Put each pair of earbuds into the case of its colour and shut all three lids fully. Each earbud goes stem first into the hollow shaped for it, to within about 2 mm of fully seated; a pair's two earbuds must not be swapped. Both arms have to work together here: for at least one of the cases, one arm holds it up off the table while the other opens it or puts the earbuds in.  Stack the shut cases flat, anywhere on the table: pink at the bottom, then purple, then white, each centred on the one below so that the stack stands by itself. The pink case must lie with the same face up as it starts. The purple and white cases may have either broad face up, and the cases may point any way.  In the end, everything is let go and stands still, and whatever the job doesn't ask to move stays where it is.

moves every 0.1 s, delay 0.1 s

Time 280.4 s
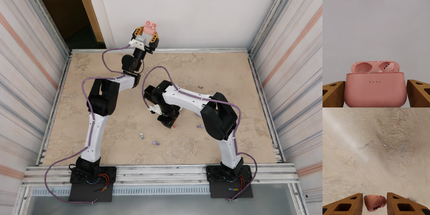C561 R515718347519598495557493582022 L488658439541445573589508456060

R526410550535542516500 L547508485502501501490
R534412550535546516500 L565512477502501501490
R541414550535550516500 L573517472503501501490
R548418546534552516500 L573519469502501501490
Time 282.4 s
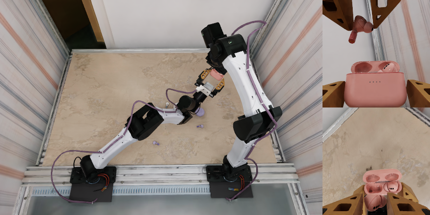C561 R563662387531582548571513431022 L564676387559445559576515437060

R506517507498501494500 L501504500
R506506507502501495500 L501503500
R505498509505501496500 L502503500
R505496508506501497500 L502502499
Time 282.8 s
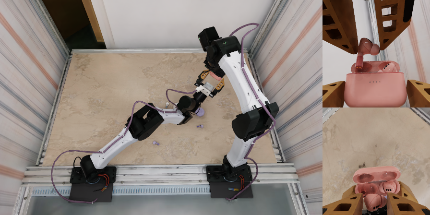C561 R563668386534584542571506430022 L564676387558445560577515438060

R505496508506501497500 L502500498
R505496509506501497500 L501500498
R505494509506501497500 L501499498
R505492509507501497500
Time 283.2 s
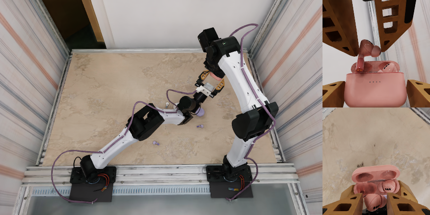C561 R563669386535584541571505430022 L564677387558445560577515438060

R504492509506501498500
R502493507505501499500
R501493504504500500500
R500495502
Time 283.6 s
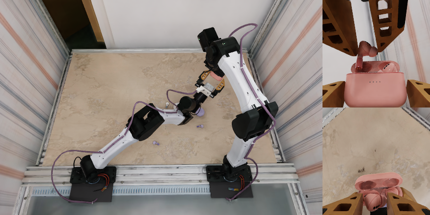C561 R564668388537582544571506429022 L565677387558445560577515438060

R500496500
R500497498
R500497498
R500497497
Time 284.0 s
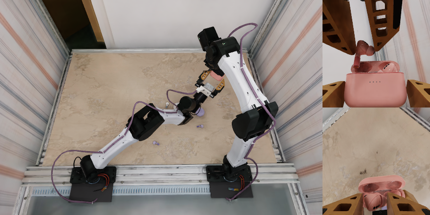C561 R564668389537581545571507430022 L565677387558445560577515438060

R500498497
R500498498
hold
hold
R500502499
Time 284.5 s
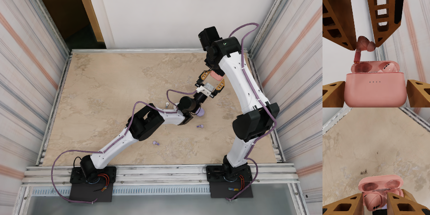C561 R565667389537581546571508430022 L565677387558445560577515438060

R500502499
R500502499
R500502499
R500502499
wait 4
R500502500498498498500
R500503501496495497500
R500505501497497497500
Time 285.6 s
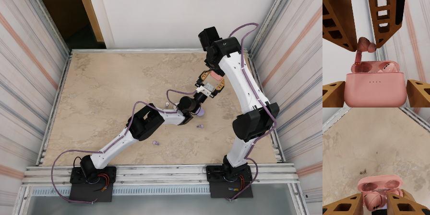C561 R565667389537581546571507430022 L565677387558445560577515438060

R500506501497499499500
R499508501
R499510501497500499500
R499511501496500499500
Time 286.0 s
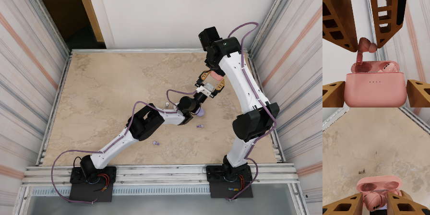C561 R565667388537581545573505431022 L565677387558445560577515438060

R499510502497500499500
R498510502497500499500
R497511502496500499500
R497510503497500499500
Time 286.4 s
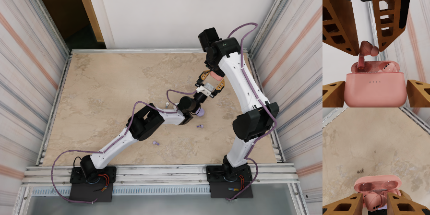C561 R565668388537581544573504431022 L565677387558445560577515438060

R497509503497500499500
R497509503497500499500
R497509503497500499500
R497509503497500499500
R497509503
R497506502
R498502501
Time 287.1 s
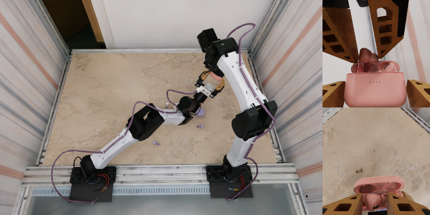C561 R565670389538582542573502431022 L565677387558445560577515438060

hold
R500498500
R500498500
R500498500
R500498500
R500498500
R500498500
R500498500
R500498500
R500498501
R500498500
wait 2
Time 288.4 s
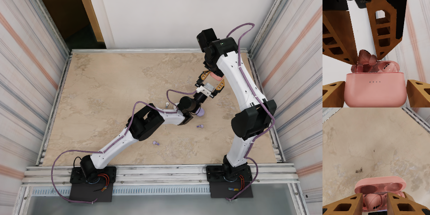C561 R565671389538582542573502431022 L565677387558445560577515438060

hold
L502500498501502501490
L505501496502503502490
L507501495502504502490
L506501495502504502490
L506500495502504502490
L506501496502504502490
L505501496502503502490
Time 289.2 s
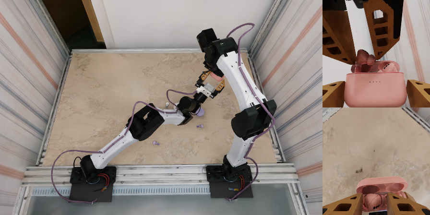C561 R565671389538582542572502431022 L565677386559445559577516438060

R499501500 L505501497502503502490
R499502500499499500500 L505501497501503502490
R499504500 L504501498501502502490
R498505499498499500500 L503501499
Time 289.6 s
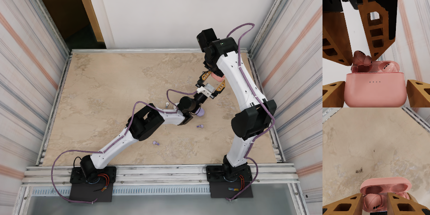C561 R565671389538582542572502431022 L566677386561445557575517436060

R498507500 L502501500
R497508499497499499500 L502501500
R497508500 L502501500
R497508500
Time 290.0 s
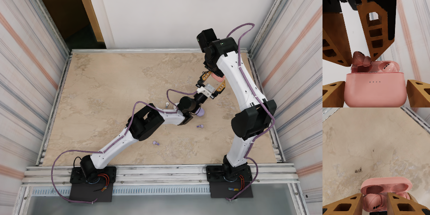C561 R565671389538582542572501431022 L566677385561445556575517436060

R497508501
R496508501
R496508501
R496508501
R496507500
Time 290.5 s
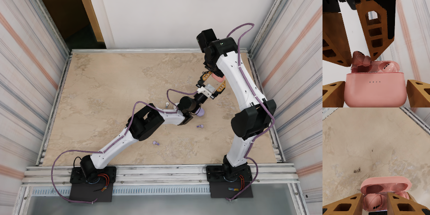C561 R565671389539582541572500431022 L566677385562445556574518436060

R496506500
R496505500
R496504500
R496503500 L499498500
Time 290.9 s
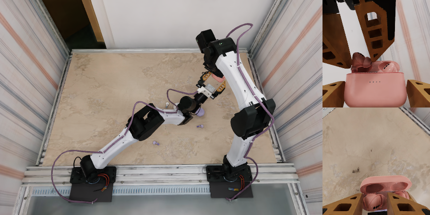C561 R565672389540582540572499431022 L566678385562446557574518436060

R496503500
R496503500 L499498500
R497502500 L499498500
R500500500500500500500 L500500500
hold
R501498500
